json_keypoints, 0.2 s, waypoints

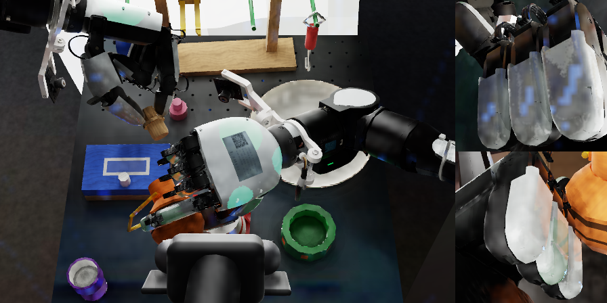R 277 63 202, -40 57 -72, 31 -65 -69, 62, tips 19 111 78, 23 26 87, 22 75 6, 41 72 -3, 58 70 -12. L 399 100 241, -84 -48 -26, 54 -81 -22, 15, tips 28 -91 76, 30 -54 81, 13 -78 8, 31 -76 -3, 47 -74 -13. Camera 3 0 859, 48 1 -87, 0 -100 -1
{"right": {"points": [325.5, -4.9, 288.4, 264.4, 89.8, 230.4, 289.8, 36.6, 174.1], "thumb": [19.5, 110.9, 77.9], "index": [23.4, 25.9, 86.9], "middle": [22.0, 75.0, 6.2], "ring": [40.8, 71.8, -3.4], "little": [58.2, 70.2, -12.3]}, "left": {"points": [499.6, 157.3, 272.0, 408.4, 85.5, 236.7, 389.9, 113.7, 244.4], "thumb": [28.1, -91.5, 75.6], "index": [29.7, -54.0, 81.4], "middle": [13.3, -78.3, 7.6], "ring": [31.4, -75.9, -3.4], "little": [46.8, -74.3, -13.5]}}

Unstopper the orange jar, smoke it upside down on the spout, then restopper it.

{"right": {"points": [325.1, 0.3, 306.1, 273.6, 81.7, 227.4, 302.4, 36.3, 189.2], "thumb": [19.5, 111.1, 77.9], "index": [23.4, 25.8, 86.9], "middle": [22.1, 75.0, 6.3]}, "left": {"points": [499.6, 157.2, 272.0, 405.3, 90.3, 238.0, 393.0, 108.9, 243.1], "thumb": [28.1, -91.8, 75.6], "index": [29.7, -53.7, 81.5], "middle": [13.3, -78.3, 7.7]}}
